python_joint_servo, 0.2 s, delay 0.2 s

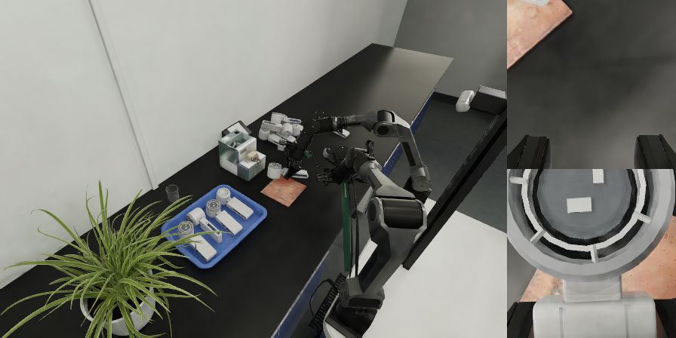R joints 21 128 -101 32 55 -27, 439 -31 83, 16 50 -85, 57 -75 -33, 44. L joints -54 90 -68 7 44 -17, 238 -12 163, 38 -33 -86, -67 -75 0, 40. Camera 0 741 842, 48 -60 -64, -78 -62 0
right.servo_j([0.359, 2.230, -1.769, 0.558, 0.954, -0.467])
right.gripper.move(0.044)
left.servo_j([-0.950, 1.573, -1.179, 0.116, 0.775, -0.293])
left.gripper.move(0.040)

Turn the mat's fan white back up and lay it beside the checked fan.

right.servo_j([0.315, 2.151, -1.690, 0.616, 0.977, -0.177])
right.gripper.move(0.000)
left.servo_j([-0.945, 1.571, -1.183, 0.152, 0.758, -0.413])
left.gripper.move(0.039)
